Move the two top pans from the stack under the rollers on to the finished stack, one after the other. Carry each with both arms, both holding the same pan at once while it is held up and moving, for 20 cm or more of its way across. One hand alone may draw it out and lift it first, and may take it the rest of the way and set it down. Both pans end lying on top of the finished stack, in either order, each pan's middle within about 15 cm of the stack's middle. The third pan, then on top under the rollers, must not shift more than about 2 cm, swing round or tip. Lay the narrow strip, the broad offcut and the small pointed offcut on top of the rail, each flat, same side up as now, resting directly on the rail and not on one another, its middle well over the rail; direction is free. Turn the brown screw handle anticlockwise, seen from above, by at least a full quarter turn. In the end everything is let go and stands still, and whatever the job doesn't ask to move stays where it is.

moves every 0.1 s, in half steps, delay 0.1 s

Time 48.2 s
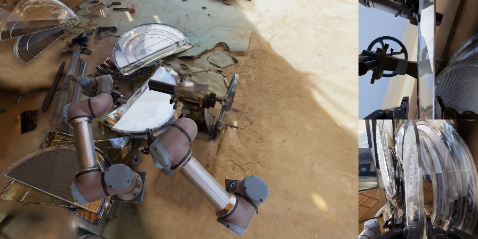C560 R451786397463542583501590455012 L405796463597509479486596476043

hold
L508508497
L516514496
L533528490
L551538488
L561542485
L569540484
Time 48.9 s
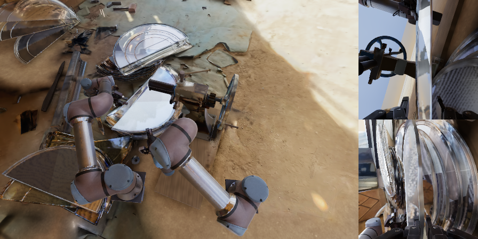C560 R451786397463542583501590455012 L409800462597509479486596477043

L570532483
L572522483
L570516483
L569510484
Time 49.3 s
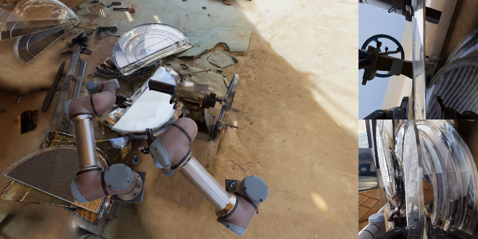C560 R451786397463542583501590455012 L418803460597509479486596477043

L557508487
L547506488
L531504492
L520502496
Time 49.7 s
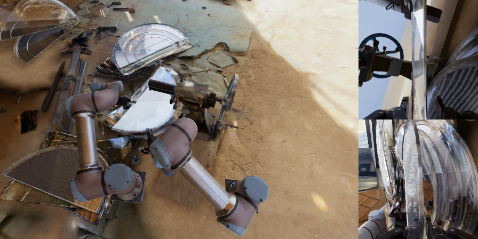C560 R451786397463542583501589455012 L424804459597509479486596477043

L512502497
L506500499
hold
hold
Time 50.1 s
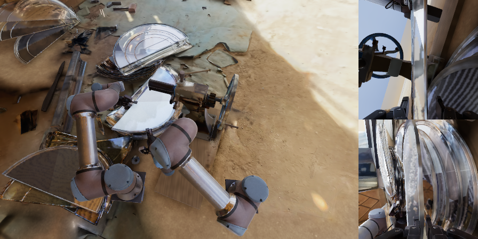C560 R451786397463542583501589455012 L425804459597509479486596477043

hold
L502500500500500498460
L500500500500500500460
L500500500500500500460
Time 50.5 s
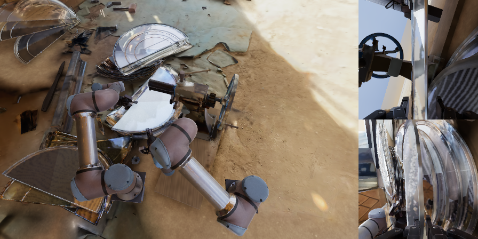C560 R451786397463542583501589455012 L426804459597509479486596476043

hold
L500502500500500500468
L500502500500500500482
L500502498500500500493
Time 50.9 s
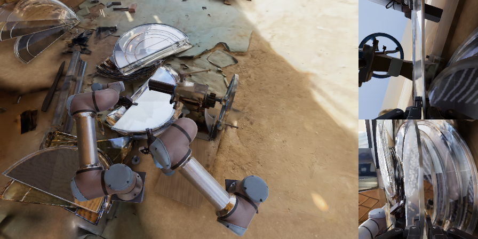C560 R451786397463542583501590455012 L426804459597509479486596476007

L500502498500500500493
L500502498500500500493
hold
L496496499
R498498500502498500490 L492492499504498500493
R492494501508496499490 L480476498508494497493
R486488500512492499490 L470462500514492496493
R480482502520488496490 L454442500520488496493
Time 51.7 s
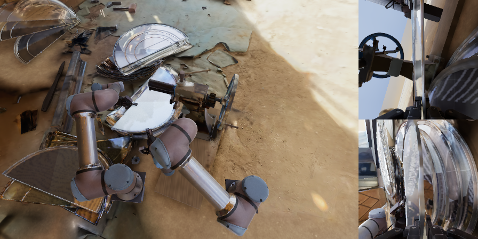C560 R451786397462541583502590457012 L424803459598509480487597478007

R474476503526484495490 L439426499526484495493
R468474506530482494490 L429414499528480495493
R467472508532480494490 L421404498532478494493
R461470507530476494490 L412408489530476494493
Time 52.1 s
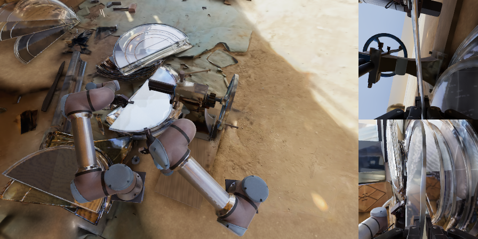C560 R447783397457533584506594467012 L417795458599508488490599487006

R456470505528474495490 L403412484528474497493
R447474498522472497490 L389426469522472497493
R441476493518470498490 L378438457518470498493
R432480488512466499490 L364454444512466499494
